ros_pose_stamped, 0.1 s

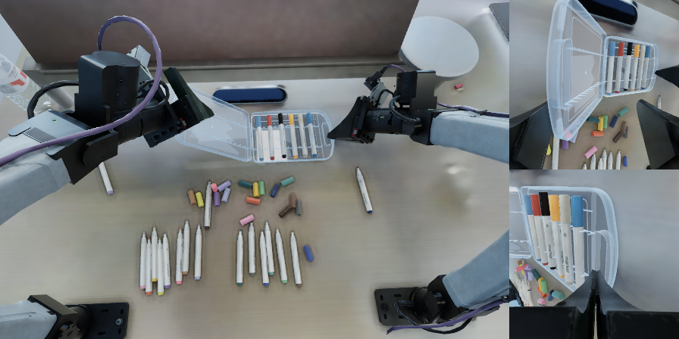R 401 -220 27, 42 65 -63, 2 -70 -71, 0. L 376 113 155, 64 -41 -64, 6 -81 58, 87. Camera 80 4 646, 35 -3 -94, -5 -100 1
right_pose: {position: {x: 0.4008, y: -0.2196, z: 0.0273}, orientation: {x: -0.901, y: 0.073, z: -0.202, w: 0.377}}
right_gripper: {position: 0.0000}
left_pose: {position: {x: 0.3763, y: 0.1130, z: 0.1554}, orientation: {x: 0.898, y: 0.130, z: 0.319, w: 0.276}}
left_gripper: {position: 0.0870}

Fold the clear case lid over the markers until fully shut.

right_pose: {position: {x: 0.3979, y: -0.2194, z: 0.0255}, orientation: {x: -0.905, y: 0.072, z: -0.196, w: 0.371}}
left_pose: {position: {x: 0.3781, y: 0.0598, z: 0.1875}, orientation: {x: 0.892, y: 0.151, z: 0.311, w: 0.291}}
left_gripper: {position: 0.0867}
